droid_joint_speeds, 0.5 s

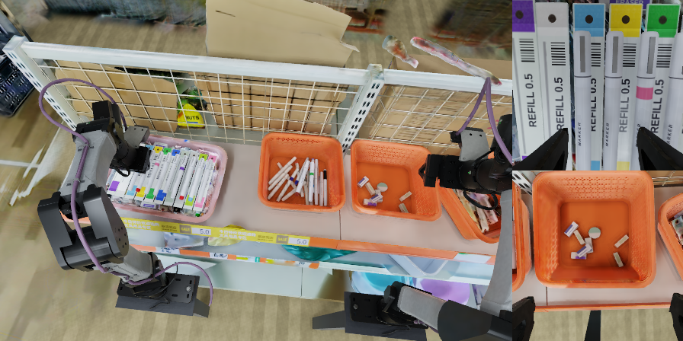R joints -14 74 90 -79 -7 -11, 271 -354 303, 46 1 -89, -1 -100 -2, 90. L joints 21 89 68 -56 4 23, 305 411 135, 23 1 -97, -5 -100 -2, 47. Camera -85 47 909, 47 3 -88, 10 -99 2

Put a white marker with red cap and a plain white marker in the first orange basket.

[0.00, 0.00, 0.00, 0.00, 0.00, 0.00, 0.00, 0.03, 0.00, -0.01, 0.02, 0.00, 0.02, 0.47]
